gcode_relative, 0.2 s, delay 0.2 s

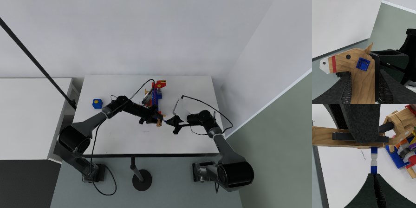R 225 -117 179, 20 72 -67, 93 -36 -11, 6. L 229 -61 208, -15 -83 -54, 29 -56 78, 34. Camera -120 -36 980, 50 -1 -87, 0 -100 1

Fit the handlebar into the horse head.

T1 G91 G1 X1.9 Y4.1 Z2.5 A0.0 B-0.2 C0.1 S0.0
T2 G91 G1 X0.0 Y0.0 Z0.0 A0.0 B0.0 C0.0 S0.0
